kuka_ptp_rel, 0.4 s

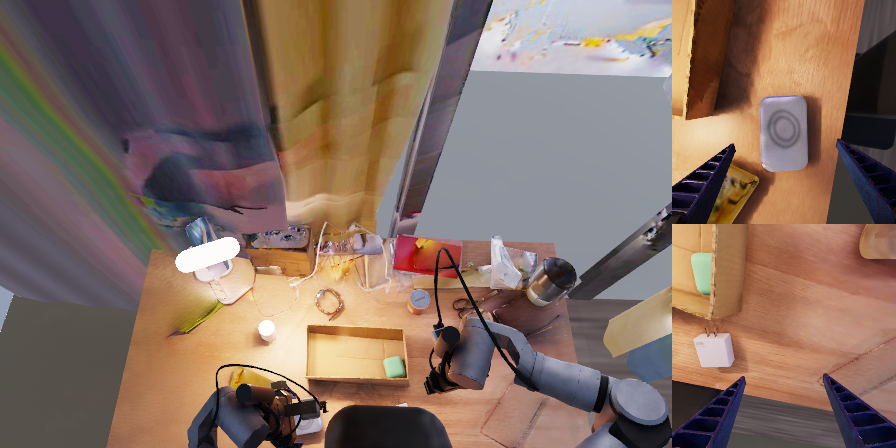R joints -60 -71 67 -123 -75 79 -39, 268 -229 130, 0 0 -100, 30 -95 0, 77. L joints 8 34 -19 -138 40 89 130, 187 130 74, 8 -40 -91, -98 -21 0, 103. Camera 72 35 1328, 46 1 -89, 3 -100 0

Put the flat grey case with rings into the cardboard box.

R: GRIP(78.2)
L: PTP_REL {A1 -0.16, A2 -0.93, A3 -1.64, A4 4.01, A5 -1.62, A6 -3.03, A7 2.33}
L: GRIP(86.0)
